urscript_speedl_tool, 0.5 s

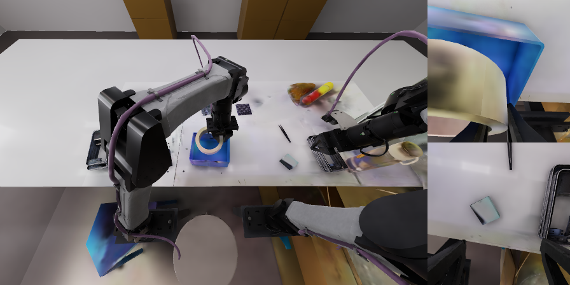R 389 379 179, -4 99 17, 98 0 21, 72. L 37 425 222, 5 97 -23, 99 -2 11, 17. Camera 550, 2 90 44, 100 -2 0

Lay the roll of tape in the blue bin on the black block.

speedl(in_tool([0.000, 0.000, 0.000, 0.00, 0.00, 0.00]), a=5) # right
rq_move(50) # right
speedl(in_tool([0.000, 0.000, 0.001, 0.00, 0.00, 0.01]), a=5) # left
rq_move(255) # left
